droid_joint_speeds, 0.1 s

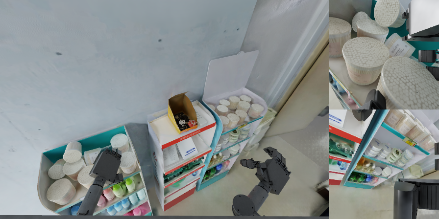R joints -107 90 -131 86 70 97 134, 422 -455 109, 72 16 -67, -17 98 5, 124, tips -60 -28 152, -102 -169 146, -78 -190 142, -6 -90 64. L joints -65 -81 -69 98 -54 23 -84, 395 293 94, 7 49 -87, 95 23 21, 78, tips -57 70 137, -82 170 130, -48 174 130, -11 105 32. Torso joints 386. Base. Camera 55 0 778, 75 0 -66, 0 -100 0

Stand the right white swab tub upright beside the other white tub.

[0.00, 0.00, 0.00, 0.00, 0.00, 0.00, 0.00, 0.00, 0.000, 0.000, 0.000, 0.000, 0.000, 0.000, 0.000, 0.000, 0.000, 0.000, 0.000, 0.000, -0.01, 0.01, 0.01, -0.03, 0.01, 0.02, -0.05, 0.52, 0.000, 0.000, 0.000, 0.000, 0.000, 0.000, 0.000, 0.000, 0.000, 0.000, 0.000, 0.000, 0.000, 0.000, 0.000, 0.00]
